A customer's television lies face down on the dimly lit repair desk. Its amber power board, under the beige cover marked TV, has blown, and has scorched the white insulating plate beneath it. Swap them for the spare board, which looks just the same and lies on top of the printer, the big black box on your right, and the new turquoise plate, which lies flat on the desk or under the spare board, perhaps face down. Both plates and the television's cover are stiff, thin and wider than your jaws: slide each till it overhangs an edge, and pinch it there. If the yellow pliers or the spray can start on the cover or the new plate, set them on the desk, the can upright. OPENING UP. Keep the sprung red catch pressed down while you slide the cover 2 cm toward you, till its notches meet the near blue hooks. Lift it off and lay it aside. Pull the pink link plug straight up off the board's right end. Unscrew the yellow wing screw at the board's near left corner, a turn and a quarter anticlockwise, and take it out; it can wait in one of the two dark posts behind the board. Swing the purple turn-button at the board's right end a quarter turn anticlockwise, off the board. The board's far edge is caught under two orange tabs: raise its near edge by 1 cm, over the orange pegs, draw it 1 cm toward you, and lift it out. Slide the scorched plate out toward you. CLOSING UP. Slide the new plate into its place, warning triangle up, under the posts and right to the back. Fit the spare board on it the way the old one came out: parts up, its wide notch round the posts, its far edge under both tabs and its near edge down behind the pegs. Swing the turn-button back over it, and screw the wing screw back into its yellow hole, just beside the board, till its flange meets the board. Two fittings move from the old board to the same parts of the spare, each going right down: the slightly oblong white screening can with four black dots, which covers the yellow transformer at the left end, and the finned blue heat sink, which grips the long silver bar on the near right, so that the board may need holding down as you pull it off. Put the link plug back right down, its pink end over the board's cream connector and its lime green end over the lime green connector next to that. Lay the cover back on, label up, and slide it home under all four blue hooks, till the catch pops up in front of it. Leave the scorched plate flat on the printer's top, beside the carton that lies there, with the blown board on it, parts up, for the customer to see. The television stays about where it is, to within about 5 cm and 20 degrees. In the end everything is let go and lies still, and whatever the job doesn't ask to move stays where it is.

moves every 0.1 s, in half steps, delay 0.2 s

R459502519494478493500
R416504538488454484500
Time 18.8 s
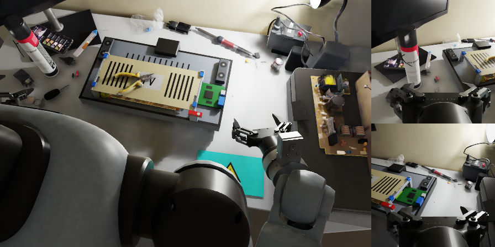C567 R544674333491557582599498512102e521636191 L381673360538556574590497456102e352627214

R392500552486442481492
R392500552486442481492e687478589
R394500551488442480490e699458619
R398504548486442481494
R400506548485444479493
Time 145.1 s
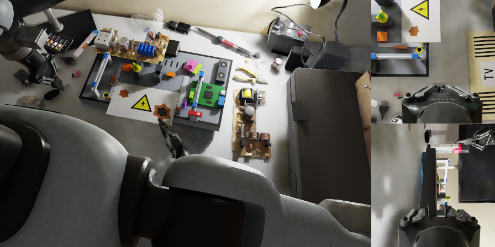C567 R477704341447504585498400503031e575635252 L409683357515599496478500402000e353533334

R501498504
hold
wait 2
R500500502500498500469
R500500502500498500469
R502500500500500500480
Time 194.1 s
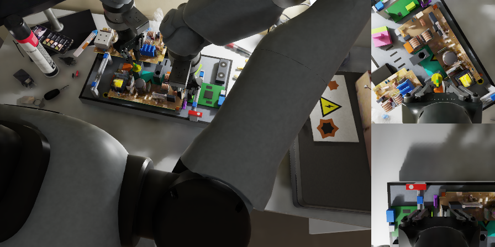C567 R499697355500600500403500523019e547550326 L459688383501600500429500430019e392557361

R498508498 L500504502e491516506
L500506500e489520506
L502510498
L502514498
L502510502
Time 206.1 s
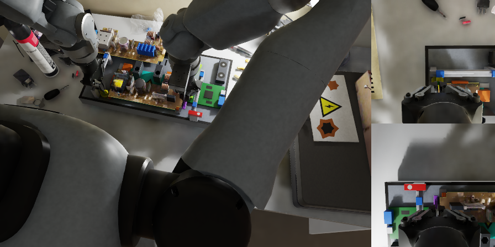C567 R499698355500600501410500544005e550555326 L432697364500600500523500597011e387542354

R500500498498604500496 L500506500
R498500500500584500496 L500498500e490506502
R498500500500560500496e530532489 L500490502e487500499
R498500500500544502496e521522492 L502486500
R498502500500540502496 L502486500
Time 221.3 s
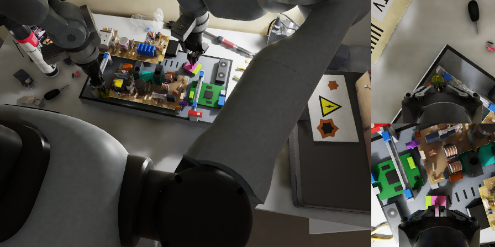C567 R506699390500600500416500554007e549572332 L433699364499600500467500595004e386545355

hold
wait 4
L504500499500500498514
L504500499500500498507
hold
hold
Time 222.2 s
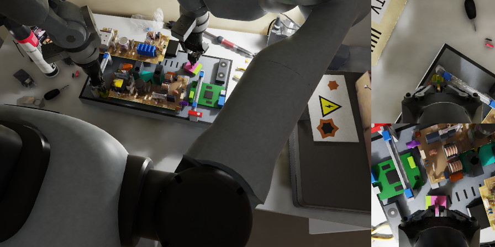C567 R506699390500600500416500554007e550571332 L433699364500600500468500595012e386545355

hold
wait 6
R500480500
R500460500
R495458495502486502494
R493470487502470502494
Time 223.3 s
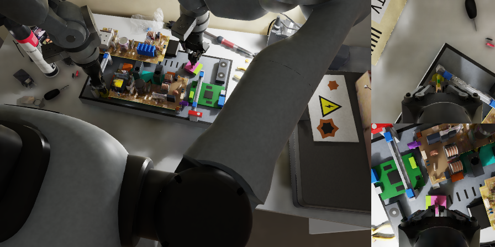C567 R506696390501600499416501554007e550570332 L433699364500600500468500595011e386545355

R492480479500464500494
R495482478500464500494
R493484467498472500494
R492488455498478500494
R489494439500486500494
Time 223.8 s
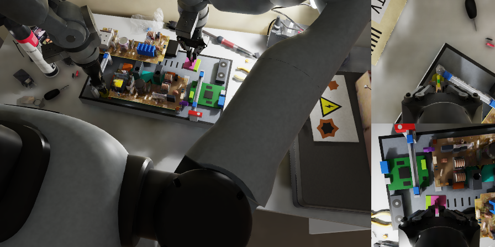C567 R505690385500600500404500529007e553565328 L433699364500600500468500595011e386545355

R489498429500494500494
R489500439
R491500449
R495500456
R495500458
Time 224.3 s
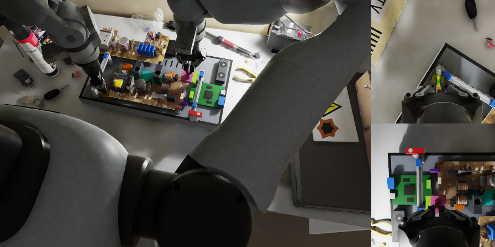C567 R502689371500600501403500523007e557561324 L433699364500600500468500595011e386545355

R497500466
R498500472
R500502480
R501506485
R502510489
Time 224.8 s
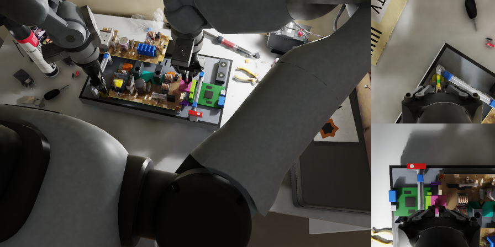C567 R501689365500600501403500523007e559561322 L433699364500600500468500595011e386545355

R500512490
R498514490
R500514490
R500510492
R499506494
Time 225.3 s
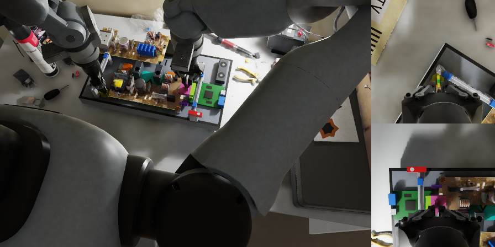C567 R501691363500600501403500523007e559561322 L433699364500600500468500595011e386545355

hold
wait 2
R500506498
R498512500
R498514500
R500510500
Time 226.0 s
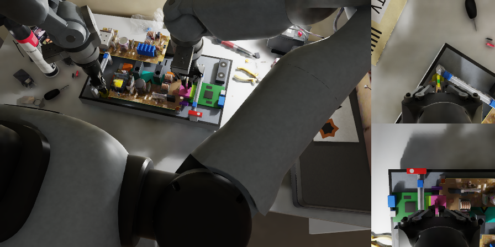C567 R500693363500600501403500523007e559562323 L433699364500600500468500595011e386545355

R500504500
R500504500
R500506502
R500508500
R500508500
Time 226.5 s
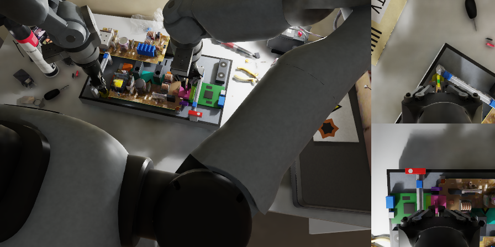C567 R500695363500600501403500523007e558563323 L433699364500600500468500595011e386545355

R500508500
R500508500
R500508500
R500508500
R500508500
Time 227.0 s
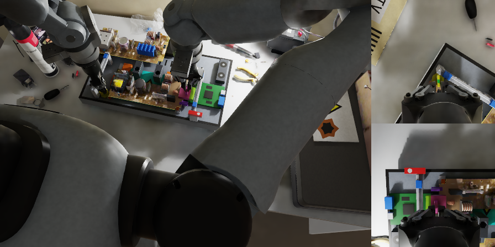C567 R500696363500600500403500523007e558564324 L433699364500600500468500595011e386545355

R500508500
R500506500
hold
R500500500
hold
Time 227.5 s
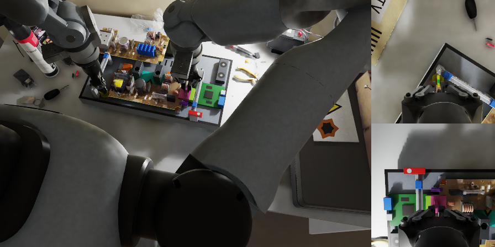C567 R500697363500600501403500523007e558565324 L433699364500600500468500595011e386545355

R500498500
hold
R500498500500500500514
R500498500500500500513
R500498500500500500511
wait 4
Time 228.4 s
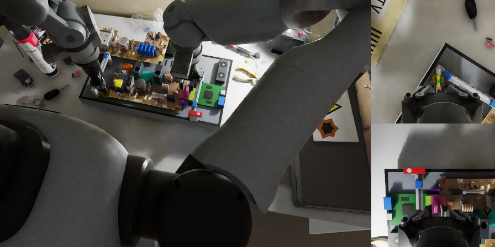C567 R500697363500600501403500523018e558564324 L433699364500600500468500595011e386543354

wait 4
R500484500 L500480500
R500466500 L500460500
R500456502 L502450502
R499454504 L502450500
R482468522499522504500 L509440531502496498493e504452469
R466480542498544509500 L518432564503494497493e511450467
R461488557496552509507 L521454588514480491491
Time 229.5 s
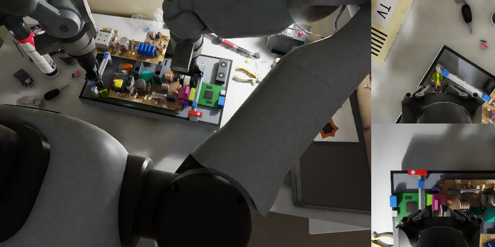C567 R499688362499600499404499529018e558561323 L433687364500600498467502594008e383537350

R461490555496552509507 L522482583521464481500
R461490557495554507508 L517498570520458477500
R460490553496554509500 L516500566520458477500
R459490556496552509505 L518502564520456479500
R460492553496552509500 L518504564520456479500
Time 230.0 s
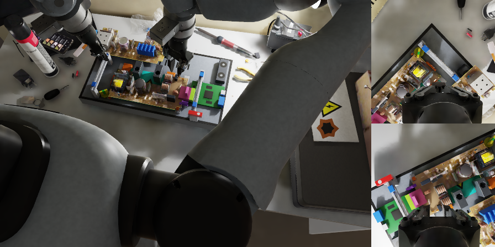C567 R489686375490599497429495570027e554564327 L439681385513598516440495580000e379535348

R459490556496552509506 L520502563522458477500
R460490553496554509500 L518502564522458477500
R459490556496554509506 L519502561520458477500
R458490554496552509500 L522502563520456477500
R458490554496552509506 L513502540511474485500
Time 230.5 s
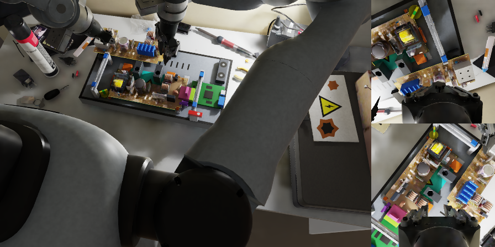C567 R479683387481598499471496595034e550570331 L444682401521589542413497550000e375542351

R458490552496552509500 L504502511503494495500
R458490552496554511506 L501496506
R458490552496554511500 L501498504
R474494532497530507500e482502510
R490498512500506502500e487490507 L501498504
